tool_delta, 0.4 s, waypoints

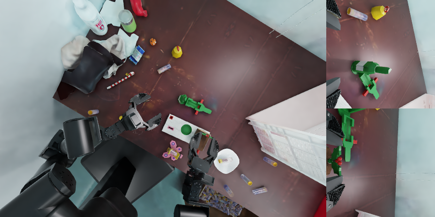R 205 660 -165, 39 38 84, 91 0 -42, 55. L -31 646 -17, 69 58 43, 51 2 -86, 82. Camera 778, 0 100 -5, 100 0 0

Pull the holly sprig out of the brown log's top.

R546504475505496490494
